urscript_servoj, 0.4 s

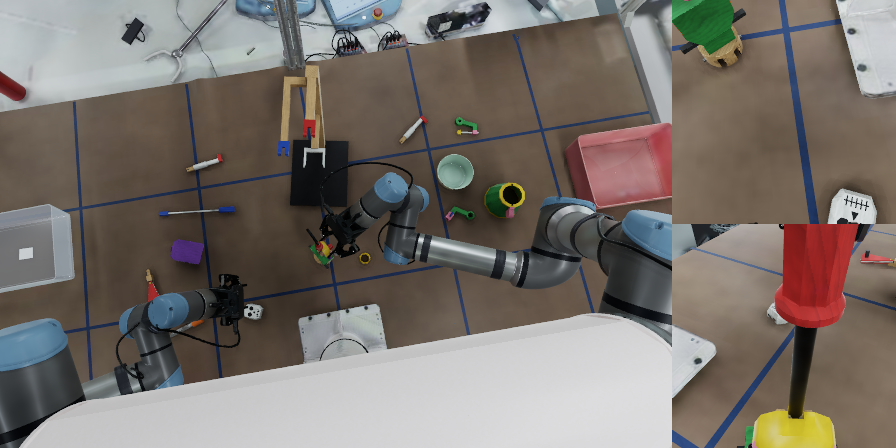R joints 29 -57 85 -32 136 -22, 309 3 131, -31 65 -70, 90 44 0, 46. L joints -14 -80 -124 -133 -99 14, 213 266 124, 5 -37 -93, -99 13 -10, 60. Camera 155 -8 1347, 18 -3 -98, -18 -98 -1
servoj([0.5040, -0.9996, 1.4870, -0.5665, 2.3820, -0.3754]) # right
rq_move(121) # right
servoj([-0.2400, -1.3991, -2.1691, -2.3268, -1.7223, 0.2472]) # left
rq_move(80) # left

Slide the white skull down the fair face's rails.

rq_move(236) # right
servoj([-0.2362, -1.4002, -2.1479, -2.1986, -1.8493, 0.4975]) # left
rq_move(81) # left
